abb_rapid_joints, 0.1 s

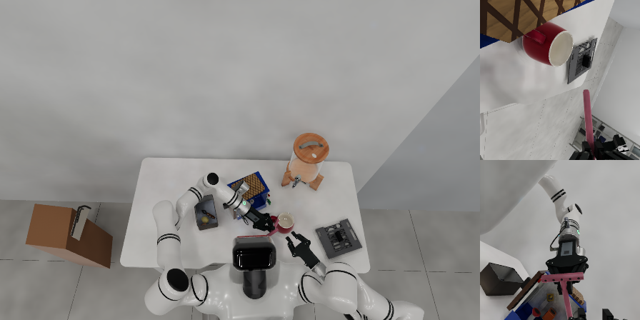R joints -27 77 -156 -86 25 -67 -48, 209 -168 249, 81 58 0, 45 -62 64, 25. L joints -65 -100 128 50 -127 -77 -26, 247 -92 239, -44 -74 -51, 24 -64 73, 9. Camera -93 44 1396, 50 -1 -87, -3 -100 0
T_ROB_R: MoveAbsJ [-26.8,76.7,-156.0,-86.4,24.8,-67.5,-47.5], vmax, fine, tool0;
T_ROB_R: g_MoveTo 25.4;
T_ROB_L: MoveAbsJ [-64.7,-100.5,128.1,49.9,-127.2,-77.4,-26.2], vmax, fine, tool0;
T_ROB_L: g_MoveTo 8.9;

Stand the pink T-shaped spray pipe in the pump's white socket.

T_ROB_L: MoveAbsJ [-66.1,-101.7,127.6,47.5,-129.1,-78.9,-28.8], vmax, fine, tool0;
T_ROB_L: g_MoveTo 0.0;
